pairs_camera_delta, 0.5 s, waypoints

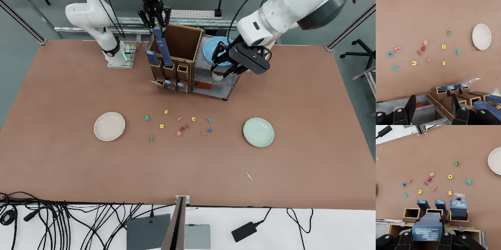R -125 -394 633, 10 72 69, -96 -11 25, 33. L 119 -205 556, -44 29 85, -88 -33 -34, 56. Camera 930, 1 -32 -95

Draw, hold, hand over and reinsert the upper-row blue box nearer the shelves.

R: position x=-2 y=+5 z=+10 rotation rx=-0.3 ry=+0.0 rz=+0.3 grip=+1 | L: position x=+0 y=+0 z=+0 grip=-1
